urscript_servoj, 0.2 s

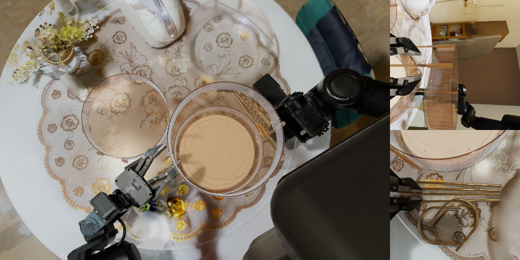R joints 5 -39 34 -113 -107 59 -75, 189 -164 18, -1 4 -100, 15 -99 -4, 7. L joints 29 22 0 -102 19 -19 -72, 261 119 176, 24 -97 1, -97 -24 0, 41. Camera 172 104 887, 16 -9 -98, -50 -87 0
servoj([0.0950, -0.6839, 0.5869, -1.9683, -1.8591, 1.0227, -1.3063]) # right
rq_move(237) # right
servoj([0.5008, 0.3794, 0.0001, -1.7824, 0.3381, -0.3249, -1.2491]) # left
rq_move(157) # left

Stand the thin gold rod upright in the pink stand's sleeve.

servoj([0.0600, -0.6917, 0.6128, -1.9515, -1.8727, 1.0126, -1.3052]) # right
rq_move(239) # right
rq_move(160) # left
